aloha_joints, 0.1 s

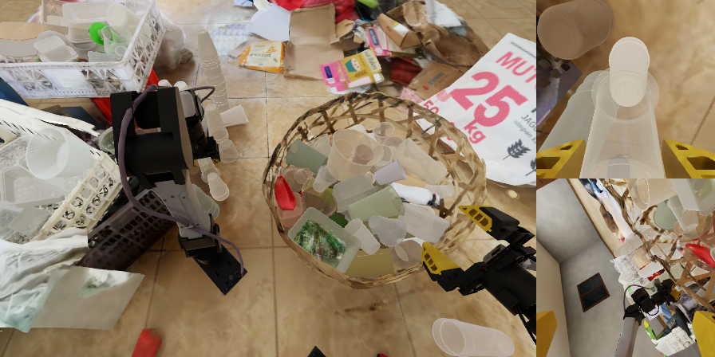R joints -12 76 63 -42 -66 64, 316 -133 461, 42 85 -32, -52 -7 -85, 87. L joints 53 100 61 -52 1 -3, 174 456 230, 0 -1 -100, 84 -54 0, 47. Camera 0 0 860, 37 36 -86, 70 -72 0
[0.931, 1.745, 1.072, -0.909, 0.012, -0.059, 0.50, -0.218, 1.329, 1.102, -0.729, -1.152, 1.111, 0.93]

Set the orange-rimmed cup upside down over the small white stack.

[0.938, 1.694, 0.975, -0.801, 0.026, -0.055, 0.45, -0.226, 1.324, 1.099, -0.732, -1.186, 1.113, 0.93]
